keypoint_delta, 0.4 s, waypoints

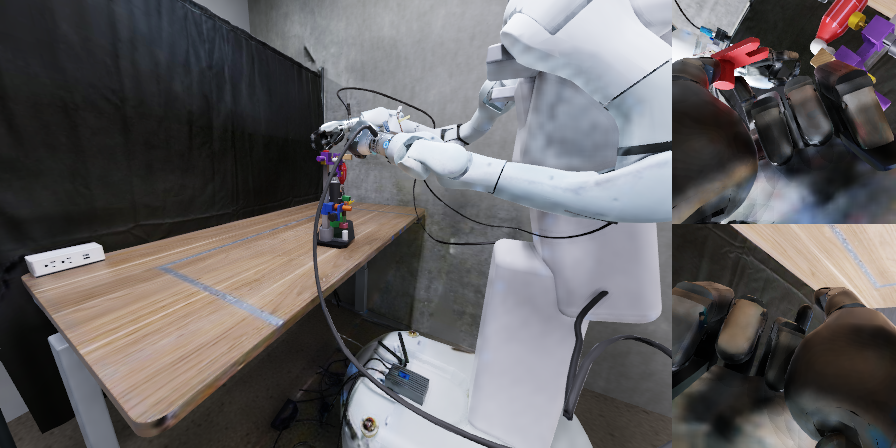R -73 -34 1026, -46 86 -24, 87 38 -31, 9, tips -18 -152 240, -18 -170 240, -5 -143 145, 21 -137 143, 37 -147 131. L 106 -66 817, 25 12 96, -96 -10 26, 12, tips -39 156 227, -40 181 227, -20 155 132, 0 156 130, 15 166 116. Camera 294, 0 26 97, 100 0 0

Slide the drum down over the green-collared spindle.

R545524497460465499460475487t500500500m500500500r500500500l500500500 L473441538509553486485554490t500500500i500499500r500500500
